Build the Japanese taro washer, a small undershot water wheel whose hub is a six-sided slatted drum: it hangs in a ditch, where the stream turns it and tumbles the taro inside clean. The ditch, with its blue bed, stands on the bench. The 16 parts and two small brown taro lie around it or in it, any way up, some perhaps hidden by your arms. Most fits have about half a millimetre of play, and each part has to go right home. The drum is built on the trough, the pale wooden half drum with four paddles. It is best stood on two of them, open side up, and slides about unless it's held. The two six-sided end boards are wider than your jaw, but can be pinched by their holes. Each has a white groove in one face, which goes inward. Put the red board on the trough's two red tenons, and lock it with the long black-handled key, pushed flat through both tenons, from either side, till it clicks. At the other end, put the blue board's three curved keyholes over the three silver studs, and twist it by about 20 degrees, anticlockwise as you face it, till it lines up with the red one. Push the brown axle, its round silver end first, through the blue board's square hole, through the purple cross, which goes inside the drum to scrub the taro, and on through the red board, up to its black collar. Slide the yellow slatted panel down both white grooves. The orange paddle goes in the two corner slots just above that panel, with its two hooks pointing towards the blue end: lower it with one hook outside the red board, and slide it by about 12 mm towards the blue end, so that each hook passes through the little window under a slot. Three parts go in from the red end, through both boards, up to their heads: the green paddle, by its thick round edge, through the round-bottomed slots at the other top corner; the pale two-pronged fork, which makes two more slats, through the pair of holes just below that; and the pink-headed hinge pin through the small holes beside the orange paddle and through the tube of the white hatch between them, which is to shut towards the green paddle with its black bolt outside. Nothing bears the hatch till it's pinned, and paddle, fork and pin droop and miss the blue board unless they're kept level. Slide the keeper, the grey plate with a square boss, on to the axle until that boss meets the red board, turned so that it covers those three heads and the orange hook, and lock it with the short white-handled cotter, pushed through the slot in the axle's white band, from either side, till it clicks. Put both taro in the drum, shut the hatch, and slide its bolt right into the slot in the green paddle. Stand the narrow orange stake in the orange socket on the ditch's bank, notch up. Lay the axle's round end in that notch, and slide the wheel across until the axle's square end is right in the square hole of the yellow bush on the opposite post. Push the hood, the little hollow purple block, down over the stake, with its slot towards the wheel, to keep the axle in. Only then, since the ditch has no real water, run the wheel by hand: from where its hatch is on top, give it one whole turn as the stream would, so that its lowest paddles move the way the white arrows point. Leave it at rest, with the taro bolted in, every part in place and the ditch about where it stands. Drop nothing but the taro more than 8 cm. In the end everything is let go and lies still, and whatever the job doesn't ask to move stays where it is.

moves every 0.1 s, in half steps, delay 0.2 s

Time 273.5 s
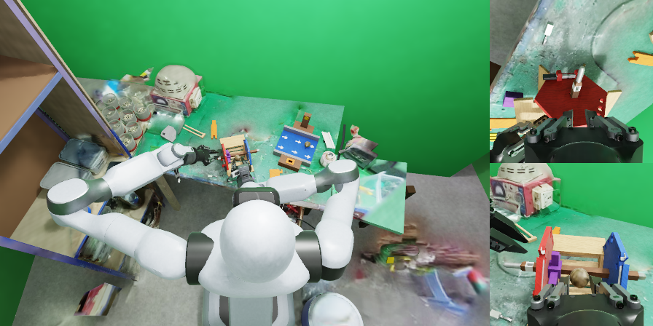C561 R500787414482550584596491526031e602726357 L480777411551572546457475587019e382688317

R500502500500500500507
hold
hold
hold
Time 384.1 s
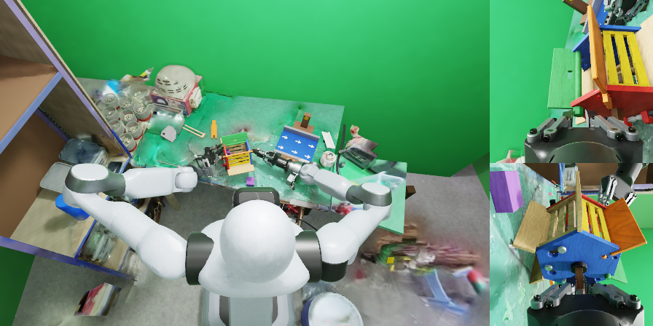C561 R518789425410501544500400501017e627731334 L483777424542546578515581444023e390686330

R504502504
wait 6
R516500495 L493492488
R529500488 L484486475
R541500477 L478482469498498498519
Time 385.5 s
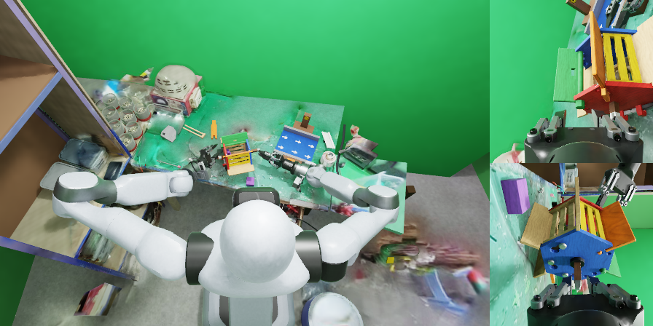C561 R527788420411501545499400500024e633728328 L477772418540546580519581444042e385685322

R490474431500508502500 L477488513495476486500
R488478435 L481488513497480488500
R484478435498506502500 L483490513497482488500
R486476433500510502500 L479490513497478488500
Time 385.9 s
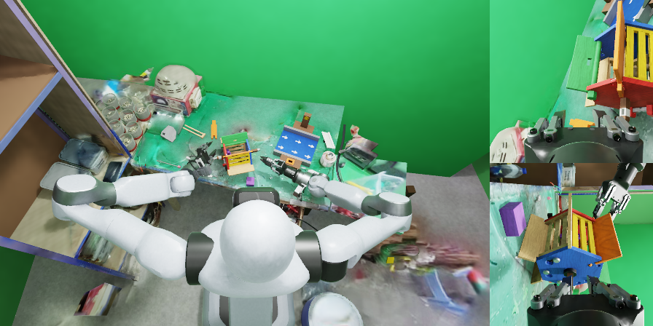C561 R527784409413500550500400500024e639724321 L473769421531544584535577447042e384687321

R483476425500508502500 L479488513497478488500
R481484429500514502500 L479488515497476486500
R480492431498520502500 L473484522497470484500
R476506443496520502500 L475482522495470482500
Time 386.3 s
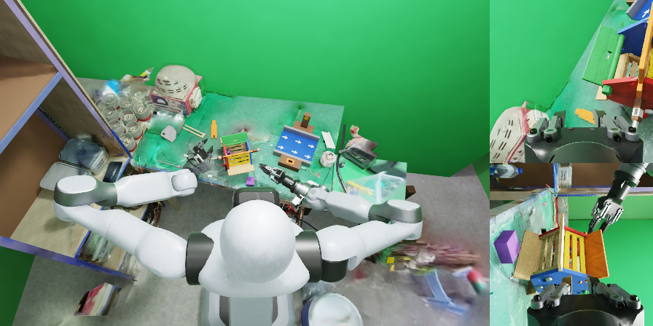C561 R525780398419499558499400498024e643723314 L467767424519544588551572453042e384689321

R478514465498520502500e493534482 L475480522495470482500
R477528491498520502500e480552495 L471480524497468482500
R478536507496522502500 L472480526497468482500
R485534515498520500500 L472482526497468482500
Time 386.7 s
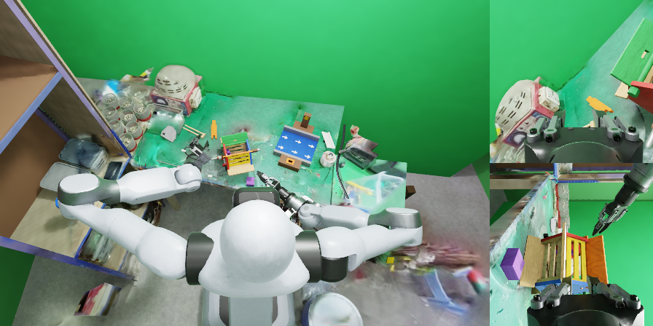C561 R522782391428500569500400499024e643727311 L461764428506545589567564463042e386690323

R487530511498514500500 L472480528497468482500
R494516506500508500500 L474486526497468482500
R498504500 L474486528497468482500
L480498527497468482500
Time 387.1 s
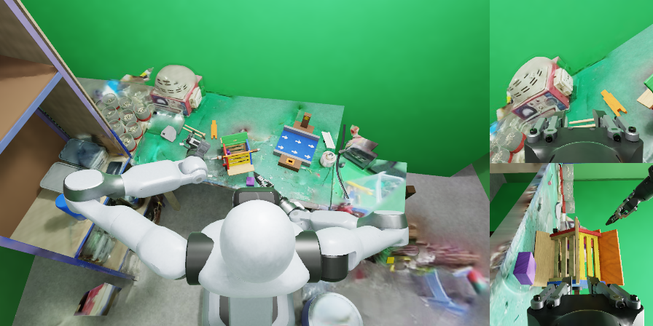C561 R519789393437501577500400501024e638735312 L455760432491548587582553480042e388692328

L482502529497468484500
Re501508486 L488514525495468484500
Re501510484 L488516527497468482500
L494524526497468482500
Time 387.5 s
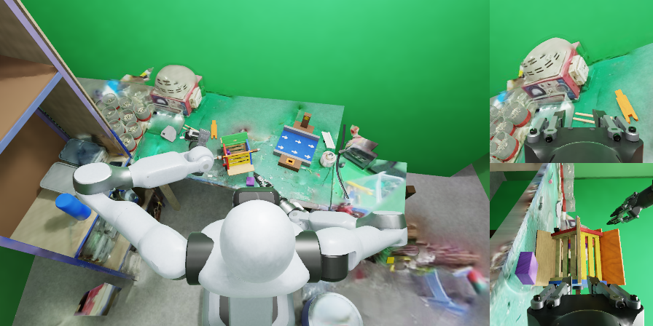C561 R519789393437501578500400500024e637736312 L450760437477553582591542499042e393694335

L496530526497466482500
L504540528495468482500
L504546526495468482500
L504550526495466482500e555512547
